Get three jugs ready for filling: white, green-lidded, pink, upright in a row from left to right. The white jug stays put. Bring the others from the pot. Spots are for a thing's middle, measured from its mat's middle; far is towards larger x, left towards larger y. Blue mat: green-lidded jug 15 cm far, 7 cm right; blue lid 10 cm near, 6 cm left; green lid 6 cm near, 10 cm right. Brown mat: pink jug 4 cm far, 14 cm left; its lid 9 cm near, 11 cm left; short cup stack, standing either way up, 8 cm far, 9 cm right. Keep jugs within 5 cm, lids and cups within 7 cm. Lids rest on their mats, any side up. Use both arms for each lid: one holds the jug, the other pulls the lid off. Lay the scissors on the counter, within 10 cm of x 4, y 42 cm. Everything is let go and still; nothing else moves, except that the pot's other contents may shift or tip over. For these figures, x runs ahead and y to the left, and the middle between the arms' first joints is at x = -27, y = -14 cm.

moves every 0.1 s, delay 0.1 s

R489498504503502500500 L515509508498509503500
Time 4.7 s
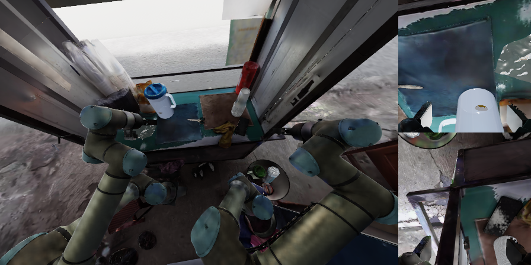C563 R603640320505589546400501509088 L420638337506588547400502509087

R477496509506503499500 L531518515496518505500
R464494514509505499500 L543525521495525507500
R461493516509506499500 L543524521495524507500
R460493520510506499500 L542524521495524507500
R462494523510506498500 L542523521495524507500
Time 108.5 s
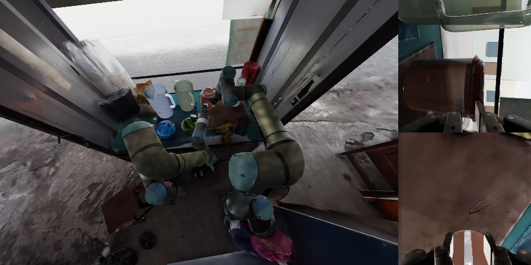C563 R522674401485596523416500445040 L505667394518518597503402517017

R503497497525500516500
R503496497525500516500
R503496497525500516500
R503497496524500516500
R503497497524500515500
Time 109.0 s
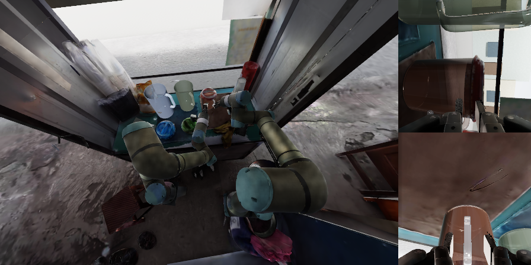C563 R523672399462573557417500445040 L505667394518518597503402517017

R503497496524500515500
R502499498514500509500
R501502499505500504500
hold
hold
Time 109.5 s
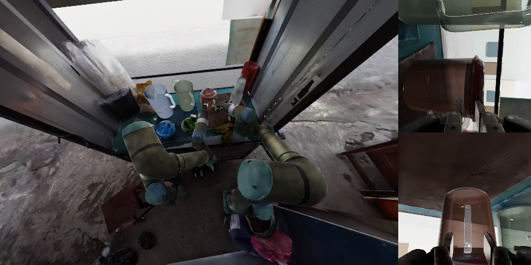C563 R524671398452550572416500445040 L505667394518518597503402517017

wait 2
R494506509
R487510518500499500500
R484514522
R486513520
R492509512 L501500509500499500506
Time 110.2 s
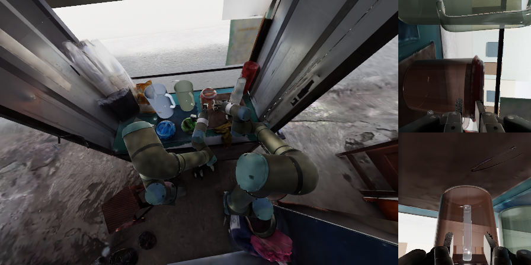C563 R520674404452550572417500444040 L505667394518518597503402517017

R497504506 L502500518500499500505
R501500500500500500460 L503501526500499500505
R501500500500500500460 L503502526
R501500500500500500461 L502502517
R500500500500500500475 L501502507
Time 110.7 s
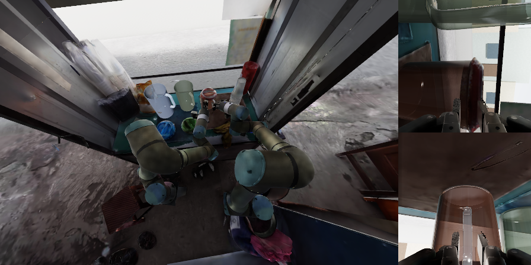C563 R518676406452550572417500444018 L506667403517518597503402517023

R500500500500500500488
R500500500500500500488
R501500500500500500488
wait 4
L500500501
L501500502
L501500503
L501499503
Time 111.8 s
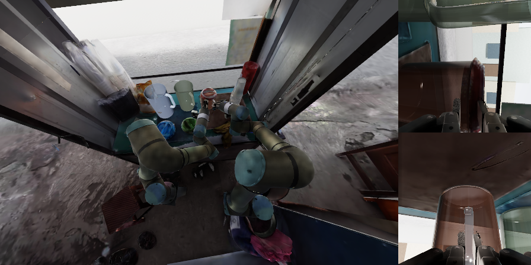C563 R519676406452550572417500444012 L506667404517518597503402517023

L500499503
L500499503
L500500503
L501500503
L501500503
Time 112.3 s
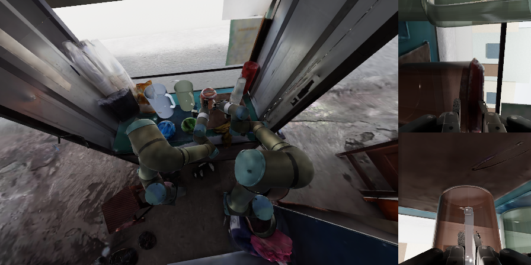C563 R519676406452550572417500444012 L506667405517518597503402517023

L501500503
L500500503
L500500503
L500500500
L500500500
